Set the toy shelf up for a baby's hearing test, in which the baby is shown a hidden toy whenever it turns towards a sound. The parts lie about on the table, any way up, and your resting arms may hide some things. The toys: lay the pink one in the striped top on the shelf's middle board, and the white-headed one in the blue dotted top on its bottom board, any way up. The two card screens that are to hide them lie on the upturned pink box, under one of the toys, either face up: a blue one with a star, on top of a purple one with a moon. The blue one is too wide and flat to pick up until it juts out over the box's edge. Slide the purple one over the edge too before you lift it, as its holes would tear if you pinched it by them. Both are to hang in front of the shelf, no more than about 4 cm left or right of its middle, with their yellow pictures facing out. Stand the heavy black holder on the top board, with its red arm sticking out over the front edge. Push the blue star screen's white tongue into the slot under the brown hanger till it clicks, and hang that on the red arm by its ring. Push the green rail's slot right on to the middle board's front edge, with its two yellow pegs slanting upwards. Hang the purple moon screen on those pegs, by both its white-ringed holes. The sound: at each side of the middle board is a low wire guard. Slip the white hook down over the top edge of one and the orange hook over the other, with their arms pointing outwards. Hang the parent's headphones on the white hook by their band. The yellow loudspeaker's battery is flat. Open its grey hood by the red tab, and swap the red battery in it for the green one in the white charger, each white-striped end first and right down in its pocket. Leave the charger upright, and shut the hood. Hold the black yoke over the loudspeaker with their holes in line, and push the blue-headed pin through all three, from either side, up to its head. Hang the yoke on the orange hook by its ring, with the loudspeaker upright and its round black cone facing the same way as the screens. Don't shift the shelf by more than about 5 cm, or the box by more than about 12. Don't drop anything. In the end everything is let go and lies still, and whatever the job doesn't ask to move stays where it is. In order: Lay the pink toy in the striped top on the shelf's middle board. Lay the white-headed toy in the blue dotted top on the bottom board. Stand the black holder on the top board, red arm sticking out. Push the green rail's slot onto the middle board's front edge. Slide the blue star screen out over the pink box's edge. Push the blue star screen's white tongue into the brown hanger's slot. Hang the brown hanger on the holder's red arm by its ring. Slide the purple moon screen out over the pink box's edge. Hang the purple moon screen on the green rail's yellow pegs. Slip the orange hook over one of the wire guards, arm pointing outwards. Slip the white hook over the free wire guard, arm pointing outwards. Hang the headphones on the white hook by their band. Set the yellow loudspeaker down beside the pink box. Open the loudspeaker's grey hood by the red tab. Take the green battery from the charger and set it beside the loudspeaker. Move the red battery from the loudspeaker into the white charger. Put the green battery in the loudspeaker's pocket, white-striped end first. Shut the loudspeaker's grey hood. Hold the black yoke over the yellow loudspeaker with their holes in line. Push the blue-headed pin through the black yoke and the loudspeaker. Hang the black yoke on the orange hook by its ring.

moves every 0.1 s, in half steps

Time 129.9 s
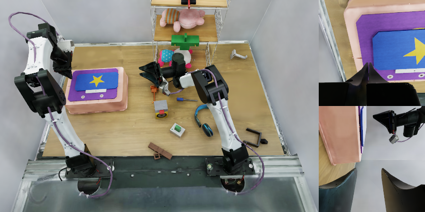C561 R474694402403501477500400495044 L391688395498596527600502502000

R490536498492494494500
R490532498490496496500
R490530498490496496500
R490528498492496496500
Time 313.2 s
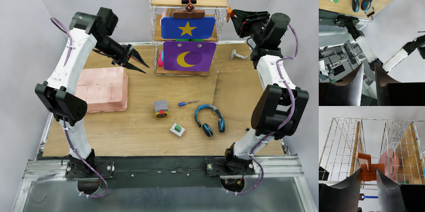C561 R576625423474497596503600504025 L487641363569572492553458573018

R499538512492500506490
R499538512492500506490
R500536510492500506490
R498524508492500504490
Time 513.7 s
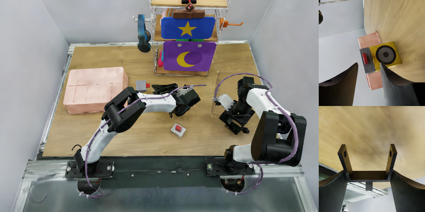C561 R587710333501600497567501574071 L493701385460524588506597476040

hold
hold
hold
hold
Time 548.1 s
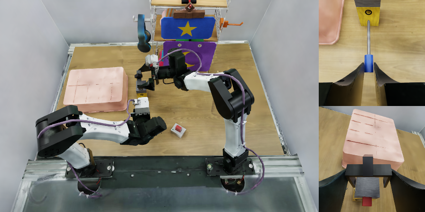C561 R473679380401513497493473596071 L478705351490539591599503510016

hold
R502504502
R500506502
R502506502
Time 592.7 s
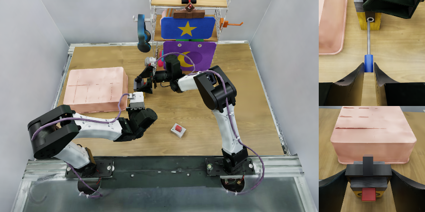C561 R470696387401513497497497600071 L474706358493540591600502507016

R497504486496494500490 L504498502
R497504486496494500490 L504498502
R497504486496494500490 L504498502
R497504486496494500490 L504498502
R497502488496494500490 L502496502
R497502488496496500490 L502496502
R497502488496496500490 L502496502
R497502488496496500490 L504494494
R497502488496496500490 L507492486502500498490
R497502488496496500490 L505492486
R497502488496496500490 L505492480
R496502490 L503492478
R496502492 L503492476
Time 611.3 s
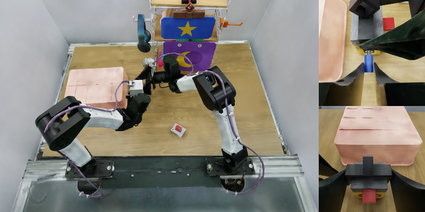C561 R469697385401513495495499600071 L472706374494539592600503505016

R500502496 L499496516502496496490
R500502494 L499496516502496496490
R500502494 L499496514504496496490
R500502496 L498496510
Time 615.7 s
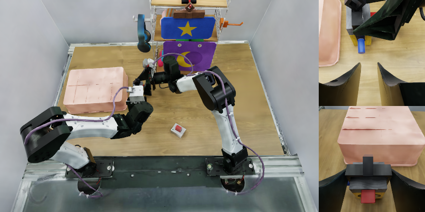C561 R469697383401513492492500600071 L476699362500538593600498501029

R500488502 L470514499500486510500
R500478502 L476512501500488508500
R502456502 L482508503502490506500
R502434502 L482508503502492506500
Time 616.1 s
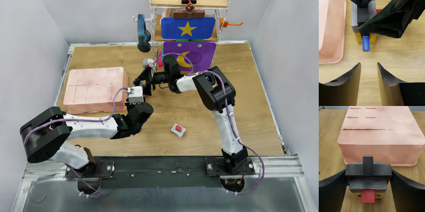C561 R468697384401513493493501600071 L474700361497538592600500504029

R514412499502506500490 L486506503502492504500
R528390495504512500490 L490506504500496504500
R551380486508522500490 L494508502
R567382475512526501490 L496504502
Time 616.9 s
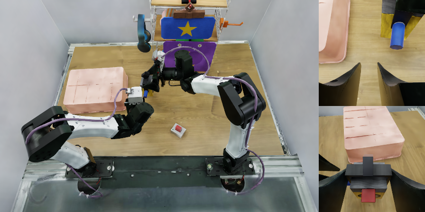C561 R481678380403518514514498599071 L473700362494538592600501506029

R572442494510528498490
R565454489508522498490
R573438490512524501490
R576430494514526501490
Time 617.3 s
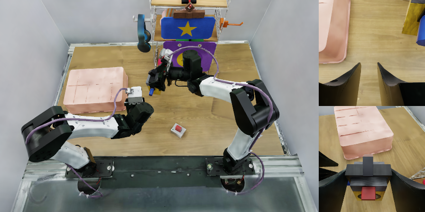C561 R490674380406520526526495596071 L473700362493538592600501506029

R567446489510522500490
R572444492510524500490
R576442494512526501490
R569458491508522498490
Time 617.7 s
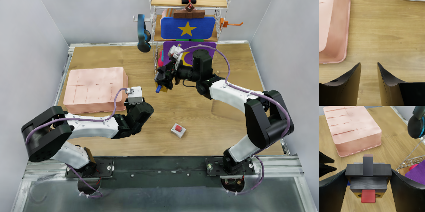C561 R500668379410521539538492592071 L473700362493538592600501506029

R576454494510524498490
R578450494512526499490
R568462493508522498490
R574458494510524498490
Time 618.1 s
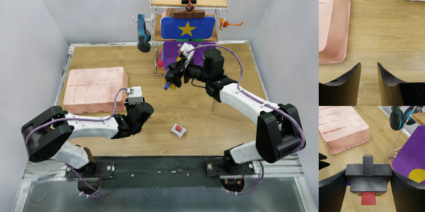C561 R509663380416522549548489587071 L473700362493538592600501506029

R578456498510526498490
R566466497508522498490
R574458500510524498490
R574454500512524499490
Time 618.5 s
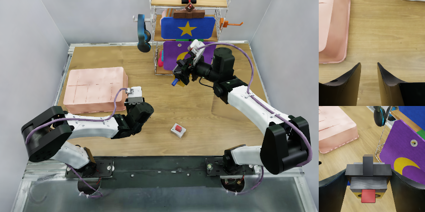C561 R518659381423522560558486580071 L473700362493538592600501506029

R566458499510520498490
R574452502512524499490
R578450504514524499490
R566456503512520499490
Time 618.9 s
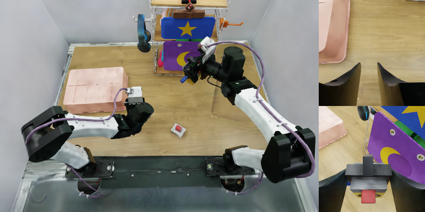C561 R530656383433524570568484571071 L473700362494538592600501506029

R572450507514522499490
R574446508516524497490
R560446507516520499490
R570436511518524497490
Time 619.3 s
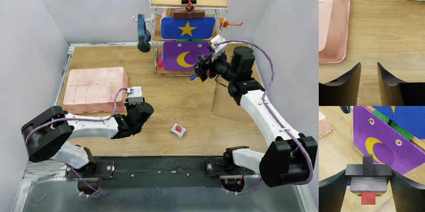C561 R541656385442526578576482562071 L473700362494538592600501506029

R573428514520524497490
R562430511520520499490
R569432517522524497490
R569436521520524497490
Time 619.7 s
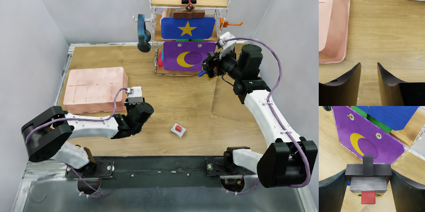C561 R549654387452526584582480554071 L473700362494538592600501506029

R555440519518520497490
R567436525520524495490
R571440529520526495490
R582440534520530493490
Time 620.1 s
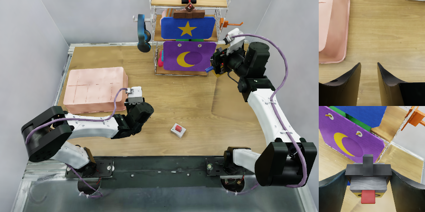C561 R560651391464525590588477542071 L473700362494538592600501506029

R592436539520534493490
R590430540522536491490
R586424542526536491490
R584426542526536491490
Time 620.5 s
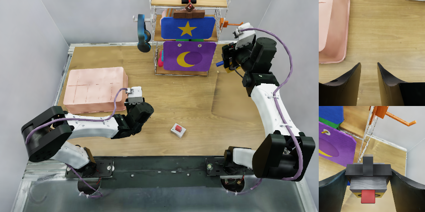C561 R573650396481526595593473526071 L473700362494538592600501506029

R584426546528536491490
R582422548531538489490
R580418552533538490490
R581416558533532490490
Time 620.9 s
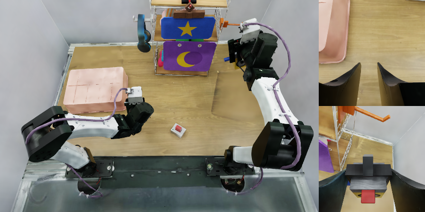C561 R582650402497526597594469511071 L473700362494538592600501506029

R585416566533528490490
R570418551532520492490
R559424553530512493490
R546426552528504493490
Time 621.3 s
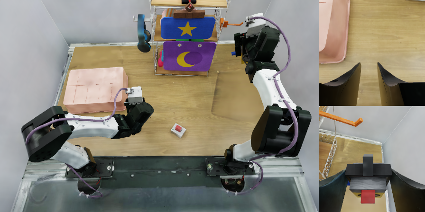C561 R593651411509524597594467499071 L473700362494538592600501506029

R541422558528500493490
R530424546528498493490
R516430537528494495490
R508430532528494495490
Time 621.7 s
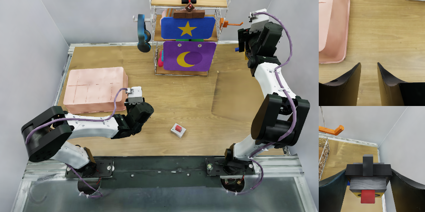C561 R598651417511524596594466497071 L473700362494538592600501506029

R506426536528494495490
R508426536528494495490
R509428530526496495490
R507428528526496495490
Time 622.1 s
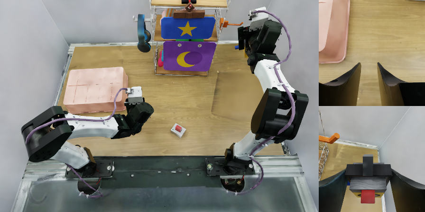C561 R598652420511523597594466498071 L473700362494538592600501506029

R507428526526496495490
R509428526526496495490
R507428524526496495490
R507428518526496495490
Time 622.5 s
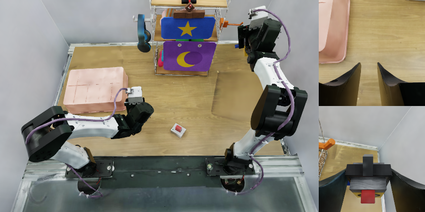C561 R599653423511523597594466498071 L473700362494538592600501506029

R505426514526496495490
R504424510526496495490
R504424510526496495490
R504424510526496495490
R504424510526496495490
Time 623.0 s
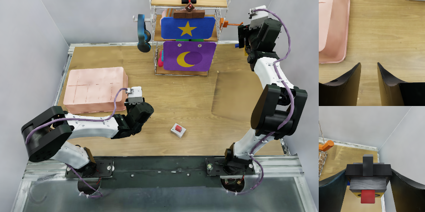C561 R599651424511522597594466497071 L473700362494538592600501506029

R504428508526496495490
R500442506522496495490
R498460502514498497490
R496474500508498498490
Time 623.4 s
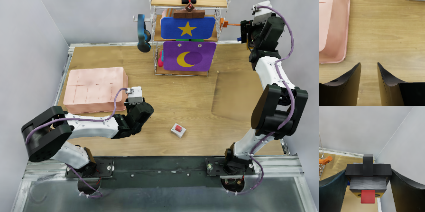C561 R600645425509513599594465496071 L473700362494538592600501506029

R498486496
R498490496
R498494496
R500494496
R500494496
R500494496
R500494496
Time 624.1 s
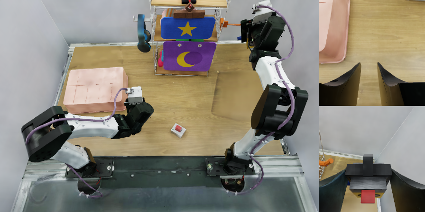C561 R600644425509511599593465496071 L473700362494538592600501506029

R500496496
hold
hold
R500506500
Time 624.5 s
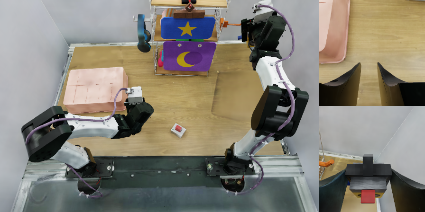C561 R600642425509511599593465495071 L473700362494538592600501506029

R500506500
R500506500
R490508502
R480510501
R472510503
R468512502496500500490
R464512502
R468512500
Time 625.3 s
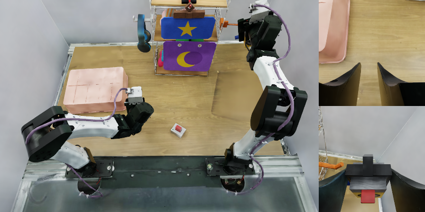C561 R596643426508511599593464496071 L473700362494538592600501506029

R476514497
R478514497
R478516497494502500490
R476520497494500500490
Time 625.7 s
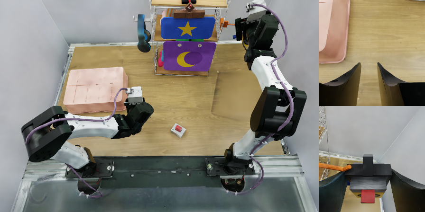C561 R593642426508510599593464496071 L473700362494538592600501506029

R480520497494500500490
R486520497
R492520496
R492520496
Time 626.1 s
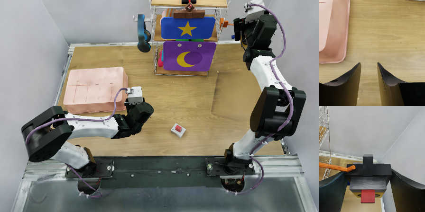C561 R592642426508511599593464496071 L473700362494538592600501506029

R492520498
R492520496
R492520498
R494520496
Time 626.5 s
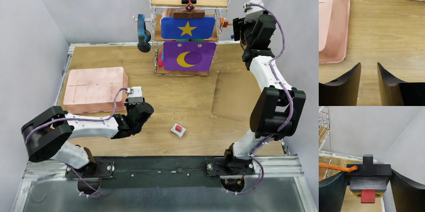C561 R592642426508511599593464496071 L473700362494538592600501506029

R498520496
R500520498
R502514500
R502506500
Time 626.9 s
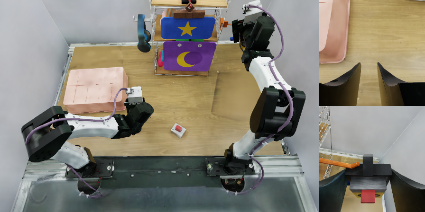C561 R591644425508513599593464497071 L473700362494538592600501506029

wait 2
R496504502
R494504502
R490504502
R488504501500502500490
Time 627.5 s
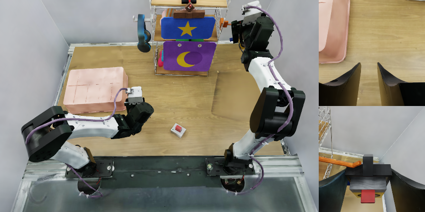C561 R591645425508513599593464497071 L473700362494538592600501506029

R486502501
R488502499
R490502500
R494502500
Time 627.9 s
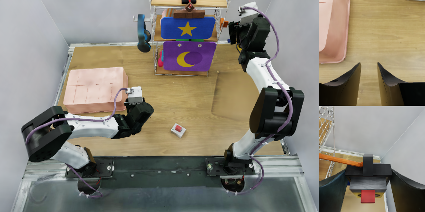C561 R589647425509515599593464497071 L473700362494538592600501506029

R496500502
R496502502
R496502502
R496500502
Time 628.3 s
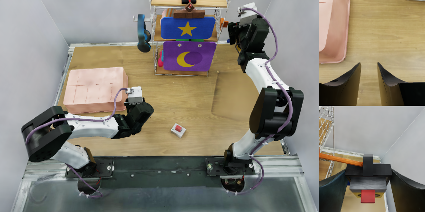C561 R588647425510514599593463496071 L473700362494538592600501506029

R496500502
R496500502
R496502502
hold
hold
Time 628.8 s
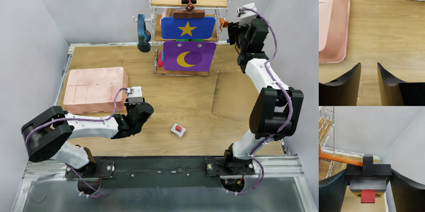C561 R588647425510513599593463496071 L473700362494538592600501506029

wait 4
R498500502
R496502502
R494504504
R492506504
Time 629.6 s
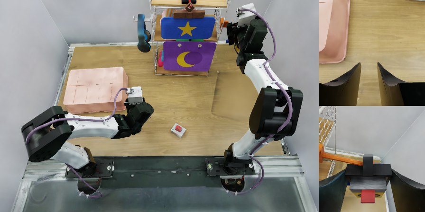C561 R587647425509513599593463496071 L473700362494538592600501506029

R492506504
R494506504
R494502506
R496500506
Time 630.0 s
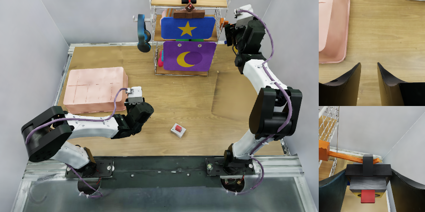C561 R586648425509514599593463497072 L473700362494538592600501506029

R498498506
R500500506
R502500506
R502500504
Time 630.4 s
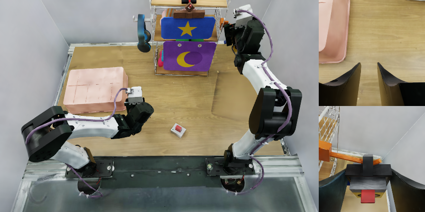C561 R585648425509513599593463496072 L473700362494538592600501506029

R502500504
R502504504
R500506504
R500506504
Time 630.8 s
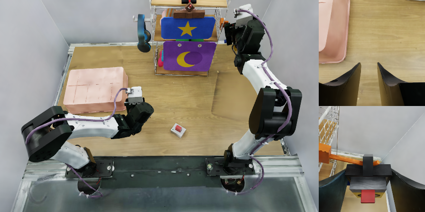C561 R585647425509512599593463496071 L473700362494538592600501506029

R500508502
R500508502
R500508502
R500506502
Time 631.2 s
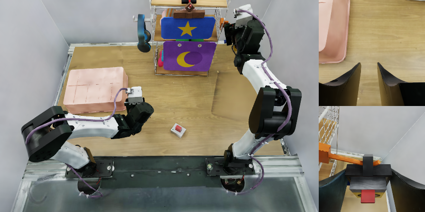C561 R585648425509512599593463496072 L473700362494538592600501506029

hold
hold
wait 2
R496500500500500506490
R494500500499498514490
